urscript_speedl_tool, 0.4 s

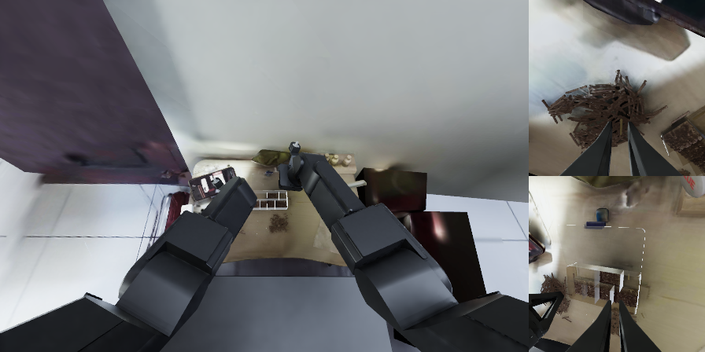R 64 661 338, -31 94 13, 95 31 6, 7. L -81 728 271, 0 100 1, 73 -1 68, 15. Base. Camera 744, 0 87 49, 100 0 0

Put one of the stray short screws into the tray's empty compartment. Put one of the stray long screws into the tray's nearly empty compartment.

speedl(in_tool([0.000, 0.000, 0.000, 0.00, 0.00, 0.00]), a=5) # right
rq_move(235) # right
speedl(in_tool([-0.019, -0.006, 0.000, 0.01, -0.01, 0.00]), a=5) # left
rq_move(214) # left
set_base([0.000, 0.000, 0.000])
